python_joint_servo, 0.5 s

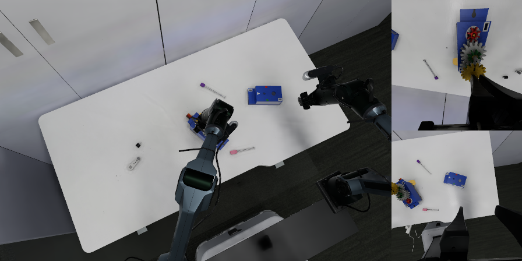R joints -8 80 -48 0 42 0, 300 -343 278, 31 -5 -95, -11 -99 2, 70. L joints -43 145 -118 18 62 108, 415 -5 136, 23 10 -97, -37 93 1, 9. Camera 132 192 1229, 23 -13 -96, -43 -90 2
right.servo_j([-0.139, 1.397, -0.839, -0.004, 0.731, -0.008])
right.gripper.move(0.070)
left.servo_j([-0.755, 2.522, -2.062, 0.315, 1.082, 1.884])
left.gripper.move(0.009)

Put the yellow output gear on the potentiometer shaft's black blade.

right.gripper.move(0.071)
left.servo_j([-0.759, 2.553, -2.113, 0.326, 1.128, 1.810])
left.gripper.move(0.000)
